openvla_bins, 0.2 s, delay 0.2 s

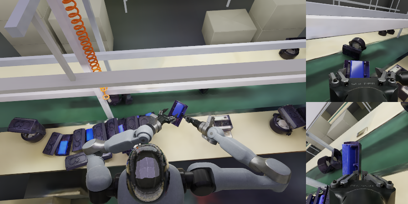R 214 96 1314, -55 -34 76, 74 23 63, 9. L 130 61 1199, 60 -39 70, 79 39 -46, 77. Camera 1390, -2 -51 -86

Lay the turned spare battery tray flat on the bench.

129 126 129 122 124 129 0 128 131 132 131 121 130 190
